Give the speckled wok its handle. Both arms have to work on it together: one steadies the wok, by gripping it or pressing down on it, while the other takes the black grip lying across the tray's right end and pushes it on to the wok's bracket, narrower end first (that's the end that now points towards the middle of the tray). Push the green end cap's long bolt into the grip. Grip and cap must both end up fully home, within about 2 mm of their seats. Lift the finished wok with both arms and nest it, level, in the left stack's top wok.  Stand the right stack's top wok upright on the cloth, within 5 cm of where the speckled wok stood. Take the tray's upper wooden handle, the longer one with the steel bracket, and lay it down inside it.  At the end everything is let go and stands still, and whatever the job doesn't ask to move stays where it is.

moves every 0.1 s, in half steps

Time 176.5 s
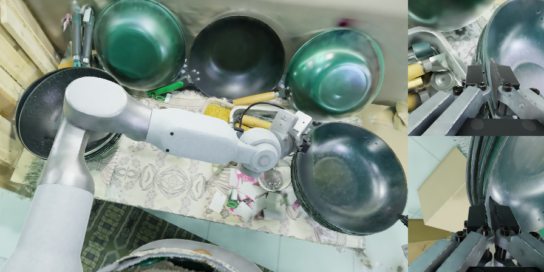C567 R637700277500584554441456568006e614610154 L583696336564567538568474432009e449619317

hold
hold
L502498498500500500504
hold
R498500502 L502492500
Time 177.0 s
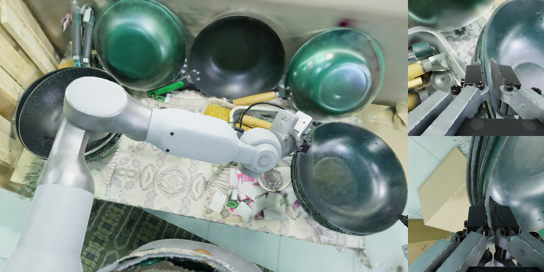C567 R637700277500584554441456568006e614609154 L583696336564567538568474432011e449618317

Re503480504 L500488502
Re503480504 L501490504500500500496
L500494502
L500496502
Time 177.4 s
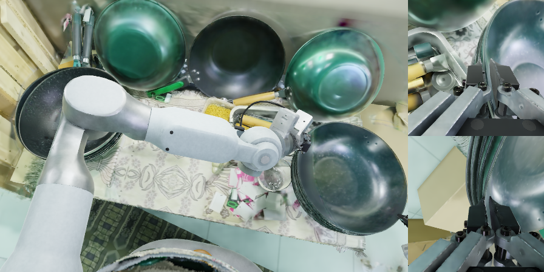C567 R637700277500584554441456568006e615608154 L583695336564567538568474432008e449618317

L502496500
L502496500
L502496500
L502500500
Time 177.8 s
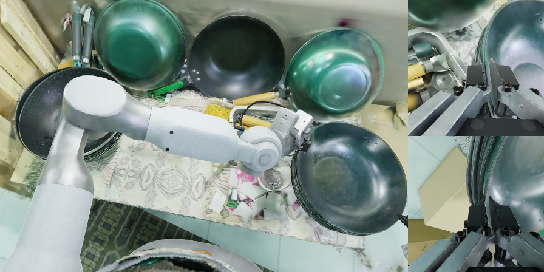C567 R637700277500584554441456568006e615607154 L583695336564567538568474432008e449618317

R498502502 L502504500
L502504500
L502504500
L502504500
L502504500
L502504500
L502502498
L502502498
L502504500
R500502500
R498504500
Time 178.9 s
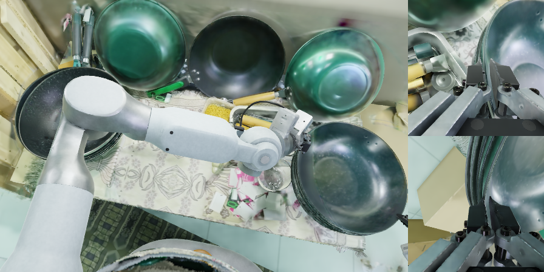C567 R637701277500584554441456568006e615607155 L583695336564567538568474432008e449618317

R498504500
hold
R498502500
R498504502
hold
